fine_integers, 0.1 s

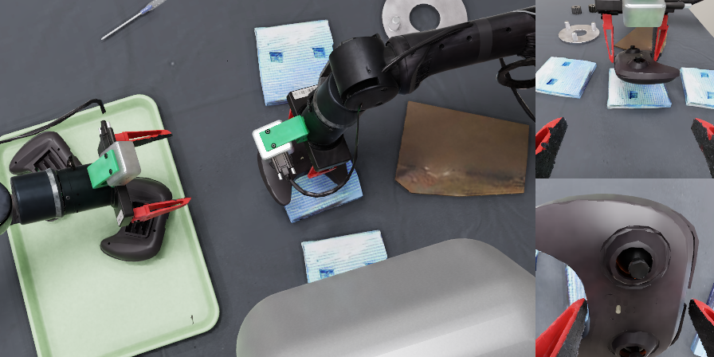R 395 -60 97, -1 26 -96, 100 7 1, 68. L 408 126 152, 0 -93 -36, -100 -1 1, 87. Camera 174 68 1002, 21 -7 -98, -31 -95 0
39456,-6022,9689,-20081,-21482,-2769,6833,40799,12615,15233,14787,-14625,10109,8724

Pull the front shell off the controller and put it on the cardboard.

40170,-7368,12071,-19148,-19812,-4963,2699,40828,11862,15587,14516,-14429,10260,8810
